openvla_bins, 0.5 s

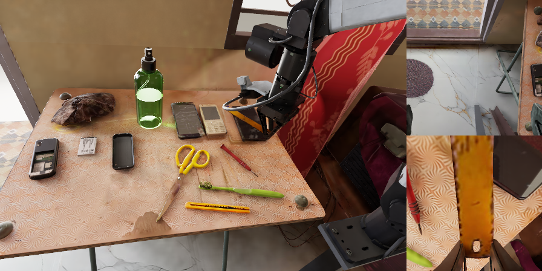R 157 -10 525, -9 75 65, 70 -42 58, 22. L -496 -148 194, -23 32 92, 96 -9 27, 98. Camera 402, 14 -72 -68

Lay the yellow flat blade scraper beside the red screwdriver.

153 159 108 129 125 125 0 128 128 128 128 128 128 255
